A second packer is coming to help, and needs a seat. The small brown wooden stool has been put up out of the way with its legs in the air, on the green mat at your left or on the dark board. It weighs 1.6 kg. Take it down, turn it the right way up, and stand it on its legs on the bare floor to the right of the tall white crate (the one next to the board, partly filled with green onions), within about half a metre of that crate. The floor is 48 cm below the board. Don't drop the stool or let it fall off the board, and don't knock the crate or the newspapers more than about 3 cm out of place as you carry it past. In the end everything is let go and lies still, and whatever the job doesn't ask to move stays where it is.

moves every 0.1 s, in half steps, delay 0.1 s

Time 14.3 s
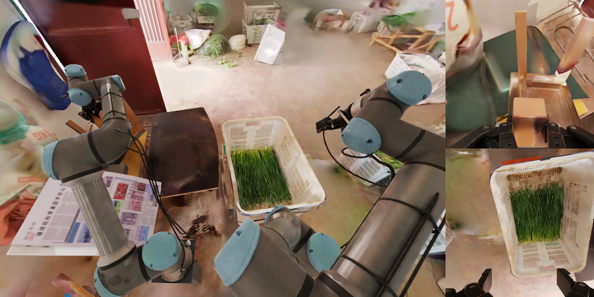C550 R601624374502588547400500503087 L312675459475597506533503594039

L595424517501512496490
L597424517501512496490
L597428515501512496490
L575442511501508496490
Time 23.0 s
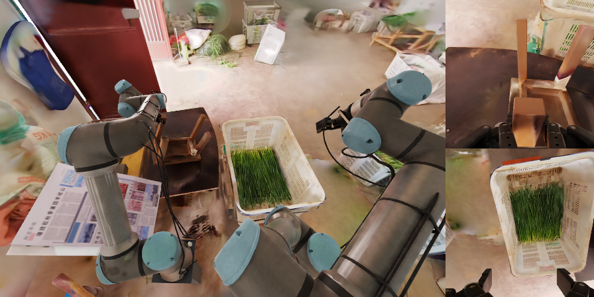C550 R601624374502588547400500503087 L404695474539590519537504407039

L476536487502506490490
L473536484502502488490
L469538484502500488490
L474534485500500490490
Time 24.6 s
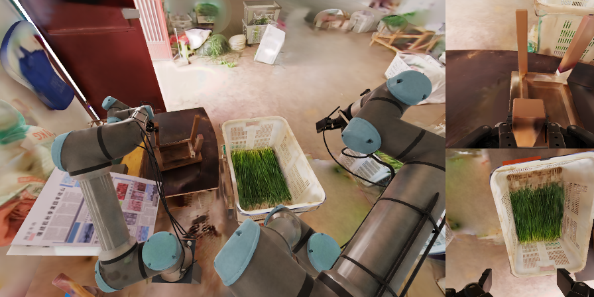C550 R601624374502588547400500503087 L391707469552582523535504406039

L471536484502502488490
L476530485502502490490
L476528487502500490490
L478526488502500490490
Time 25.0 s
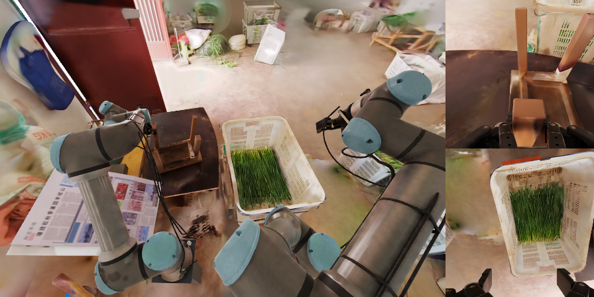C550 R601624374502588547400500503087 L388711468555580523534504406039

L480522488502500492490
L482520490502500492490
L485518491501500494490
L489514494
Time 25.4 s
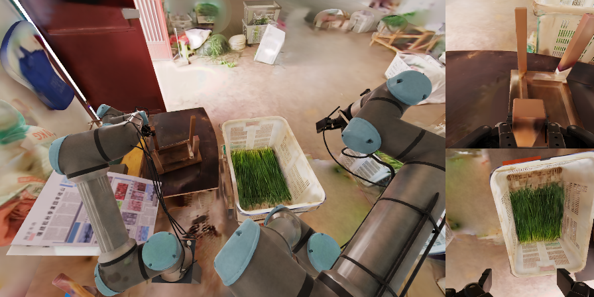C550 R601624374502588547400500503087 L385713466558578524535504406039

L495512495499500496540
L497510495498500498540
L499508496498500498540
L501506496498500498540
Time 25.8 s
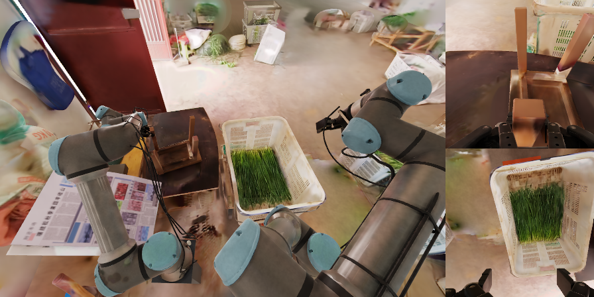C550 R601624374502588547400500503087 L384714466559577525535504406039

L501506496498500498540
L501508496498500498533
L501508496498500500517
L500506498500500500509
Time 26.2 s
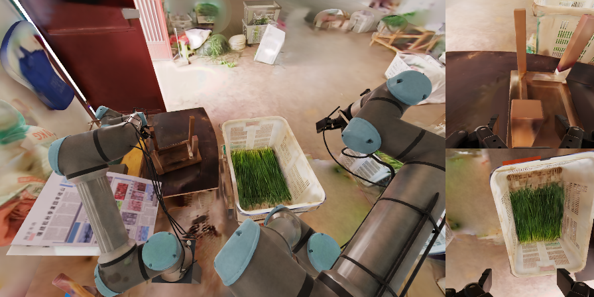C550 R601624374502588547400500503087 L384714466559577525535503406079

L500504498500500500509
L500502500500500500505
hold
hold
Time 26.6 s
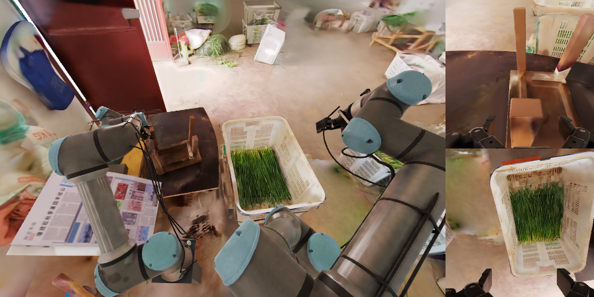C550 R601624374502588547400500503087 L384714466559577524535503406088

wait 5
L493474493499500504500
L484448487
L485424473494498521500
L489404463491498535500
L508400451489496547500
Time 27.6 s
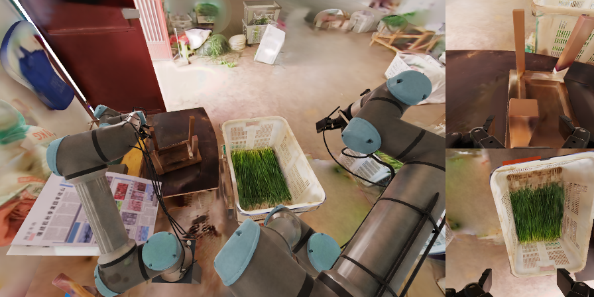C550 R601624374502588547400500503087 L382710464557579524535503406088

L528402440485496554500
L536420444486496548500
L538436452490496539500
L536452460492498531500
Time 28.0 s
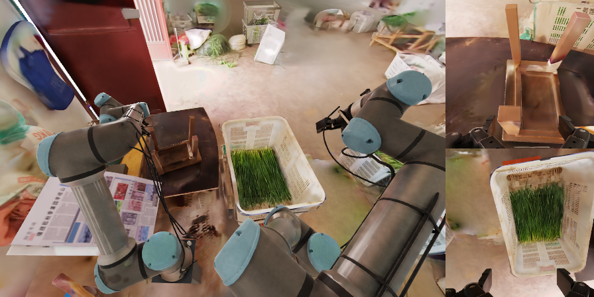C550 R601624374502588547400500503087 L384700458540590519535505407088

L535462466495498526500
L535468468496498522500
L534470470496498520500
L532474474497498518500
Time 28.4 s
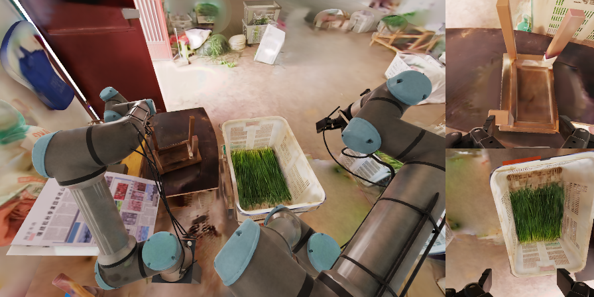C550 R601624374502588547400500503087 L389695454529594517536506407088

L534476474495500515500
L536478474495500515500
L538480475495500515500
L538480473495500515500
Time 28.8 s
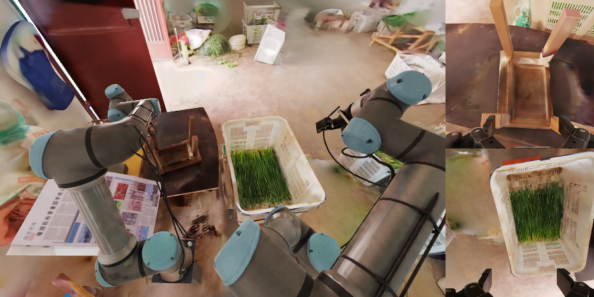C550 R601624374502588547400500503087 L392692451522596515536507407088

L540480473497498516500
L540480471497498516500
L540480471497498516500
L531484478498500512500
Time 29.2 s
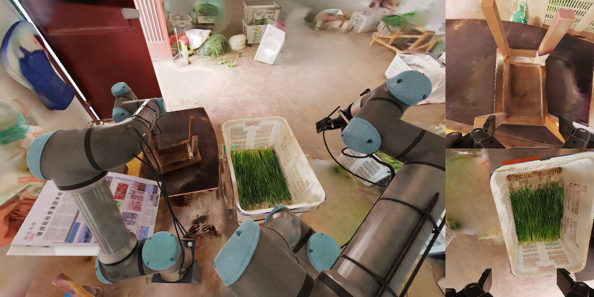C550 R601624374502588547400500503087 L397690447516598514536507407088

L531486480498500512500
L533486480498500510500
L535486476496500511500
L538486475496500511500
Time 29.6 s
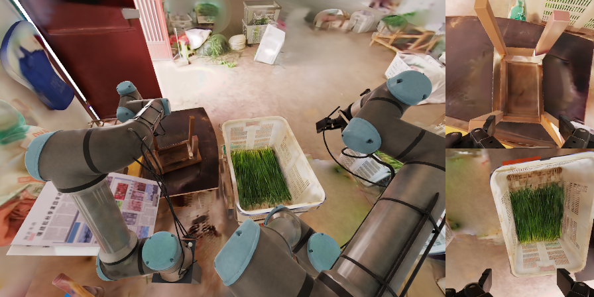C550 R601624374502588547400500503087 L401689445511599513536508407088

L538486475496500511500
L537488477498498510500
L535488478498498510500
L531490480498498510500
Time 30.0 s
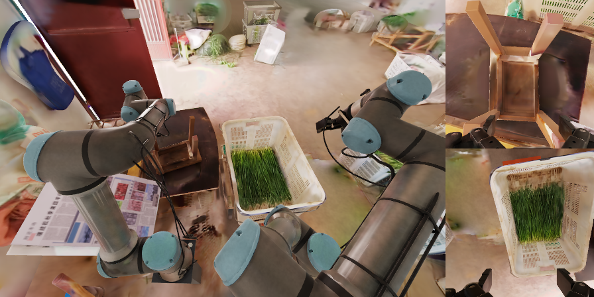C550 R601624374502588547400500503087 L405687442507599511536508407088

L526490483498500508500
L523492484498500508500
L521492486499500506500
L521494488
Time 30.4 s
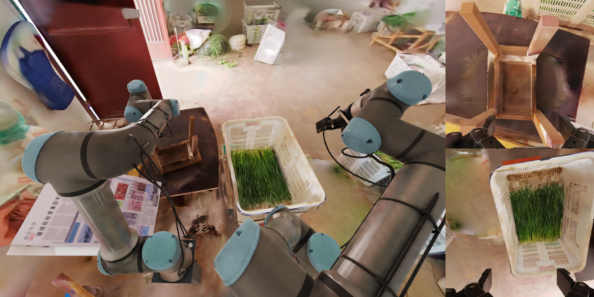C550 R601624374502588547400500503087 L408686440503599510536509407088

L519494487499500504500
L518494489
L516494489499500504500
L516494491
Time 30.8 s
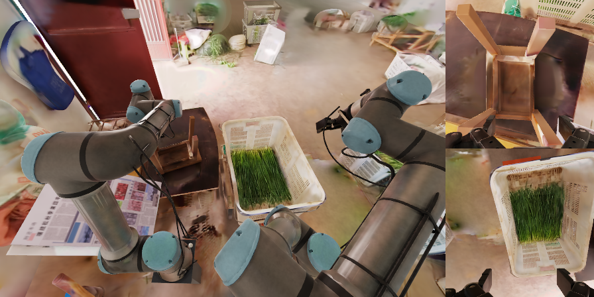C550 R601624374502588547400500503087 L410686439501599510536509407088

L514494491499500504500
L512496492
L512496492
L510496492499500504500
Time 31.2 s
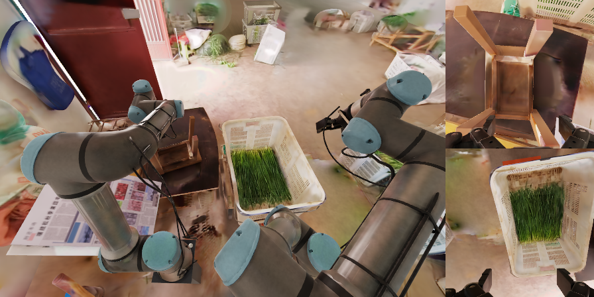C550 R601624374502588547400500503087 L412686438500600510536509407088

L509496494
L509496494
L509496494
L509496494
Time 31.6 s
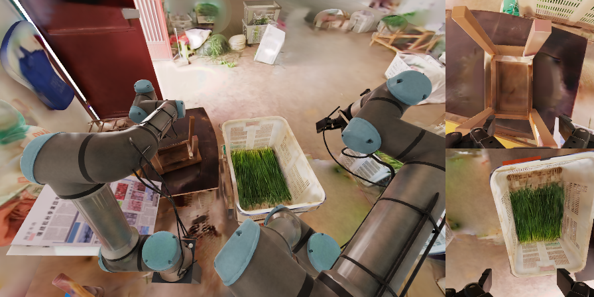C550 R601624374502588547400500503087 L413685438499600509536509407088

L509496494500500502500
L507496493
L507496493
L507496493499500504500
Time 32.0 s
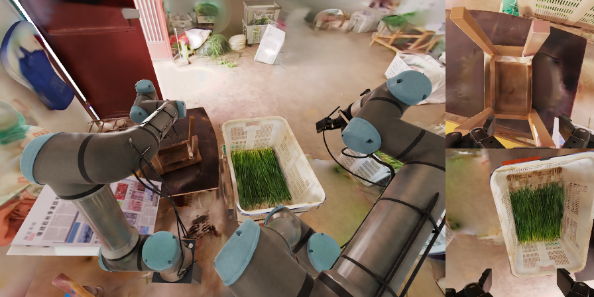C550 R601624374502588547400500503087 L414685437498600509536509407088

L507496493
L507496495
L505496497
L505498497
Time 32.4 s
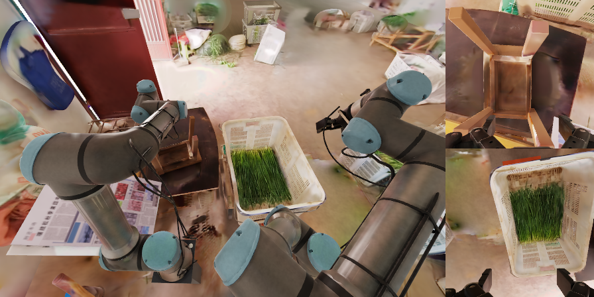C550 R601624374502588547400500503087 L415685437497600509536509407088

L502498498
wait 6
L501516504
L507560518
L514622533
L520696543
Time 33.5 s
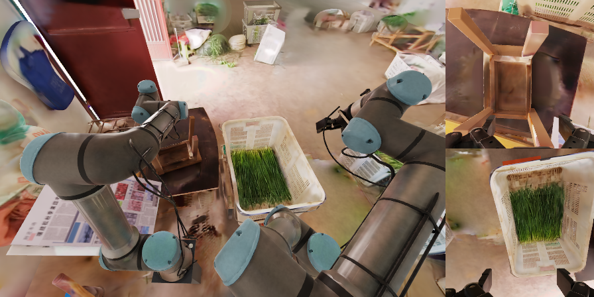C550 R601624374502588547400500503087 L415687437497600509535510407088

L526758542498500498500
L522718531
L524744515
L525754499
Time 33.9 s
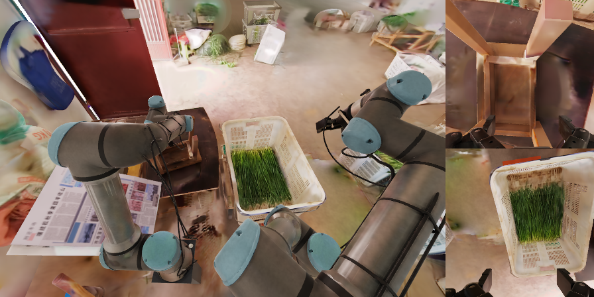C550 R601624374502588547400500503087 L418712442497600509535509407088

L520702494
L520706482498498500500
L518686473
L514656472
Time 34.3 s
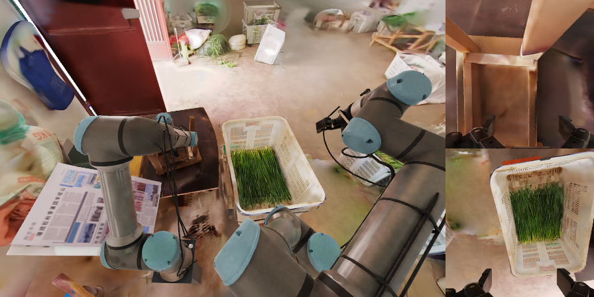C550 R601624374502588547400500503087 L420738442497600509536509407088

L509612477
L505570485
L502538490
L501520494
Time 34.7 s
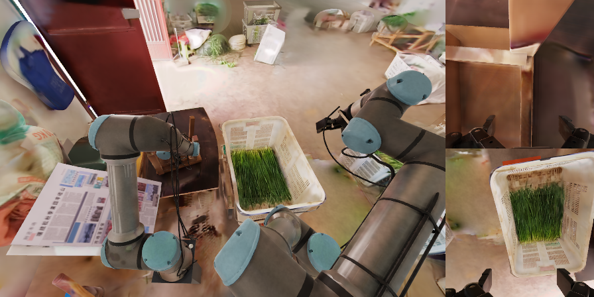C550 R601624374502588547400500503087 L422752439497600508536508407088

L500510498
hold
hold
L500496502
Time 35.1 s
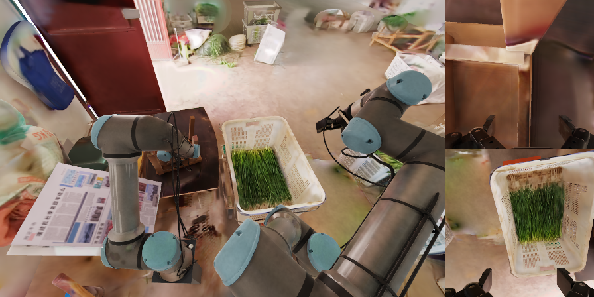C550 R601624374502588547400500503087 L422755438497600508536508407088

L500494502
L500494502
L500494502
L499494504
L499494504
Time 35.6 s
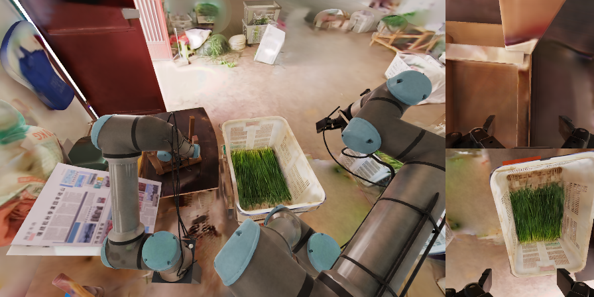C550 R601624374502588547400500503087 L422755438497600507536508407088

L500496502
hold
hold
hold
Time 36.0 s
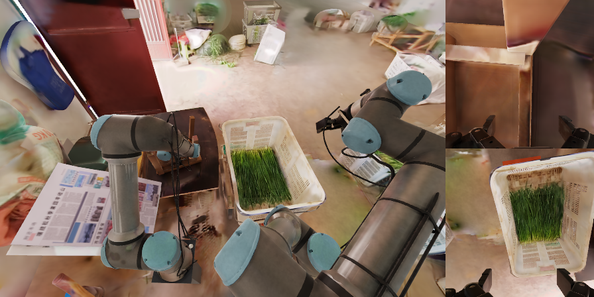C550 R601624374502588547400500503087 L422754439497600508536508407088

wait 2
L500514500498500500469
L498526500498502500469
L498538502498502500469
L499546504
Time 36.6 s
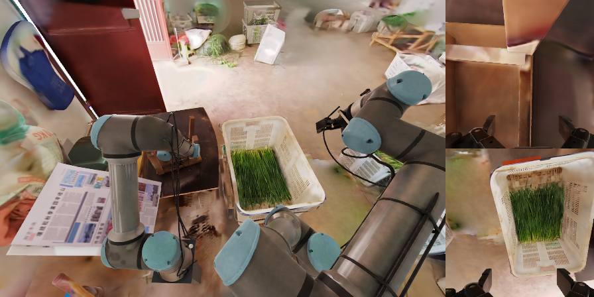C550 R601624374502588547400500503087 L422755439497600508536508407085

L499550506500500500476
L499552506500500500493
L499552506
L499548504
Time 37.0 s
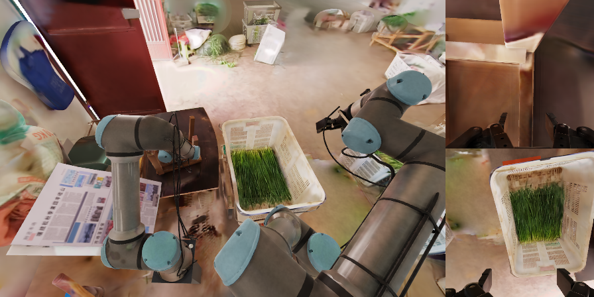C550 R601624374502588547400500503087 L421760439498600508536508407057

L499542504500500500496
L499536504
L500526502500500500460
L500518502500500500460
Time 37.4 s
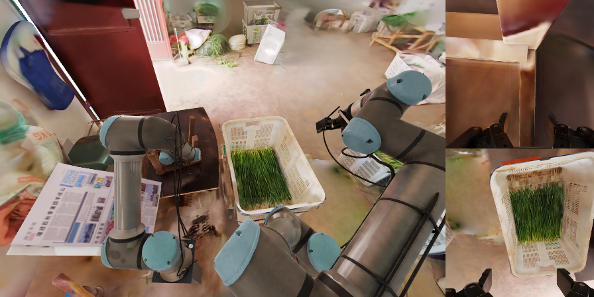C550 R601624374502588547400500503087 L421765440498600508536508407057

L500512500500500500460
L500508500500500500460
L500506500500500500460
L500504500500500500470
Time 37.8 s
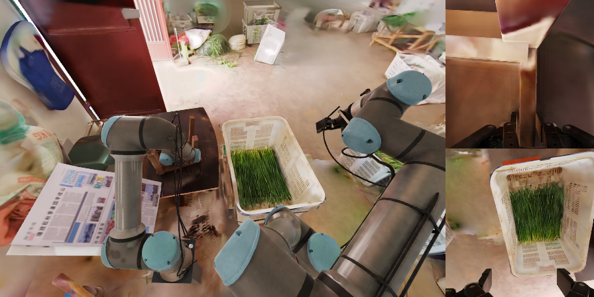C550 R601624374502588547400500503087 L421767440498600508536508407026

L500502500500500500479
L500502500500500500479
L500502500500500500479
hold
hold
L500500500
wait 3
R489486514499490496500 L500480500
R476474530496482489500 L500458500
R462456550493468482500 L500428500
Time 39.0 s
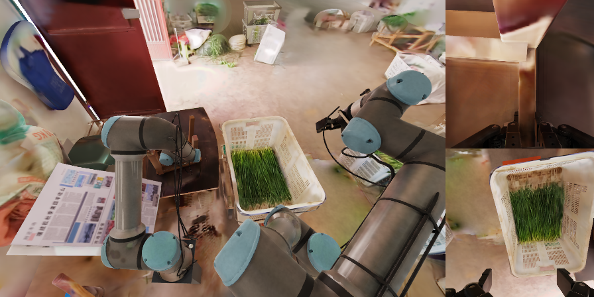C550 R600624374502588547400501502087 L421767440498600508536508407022

R448442565492458476500 L500400502
R440432576491452474500 L497382504506504501490
R435428583489448471500 L495374503512508502490
R432424586490446469500 L491370502519512506490
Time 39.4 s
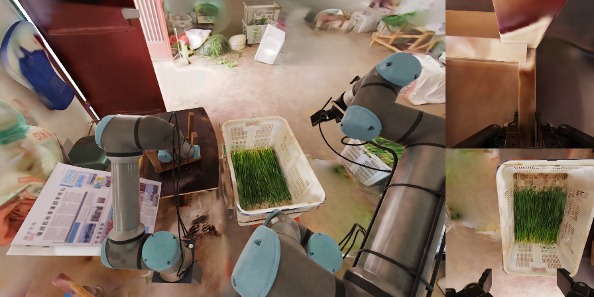C550 R595618381502589545401509487087 L421757440498600508535508407022

R432424588490444469500 L487368502525516507490
R430424588490444469500 L487368502529520508490
R430424588490444469500 L487366504533522509490
R430422588488444469500 L487366504533522509490
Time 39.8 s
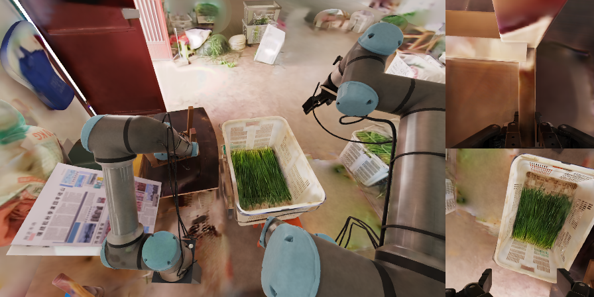C550 R587609391504591541409520464087 L420743439496599516529517406022

R430422588488444469500 L487366504535522509490
R430422588488444469500 L485366503535522509490
R430424588488444469500 L485366503535522507490
R430424588490444469500 L485364503535522507490
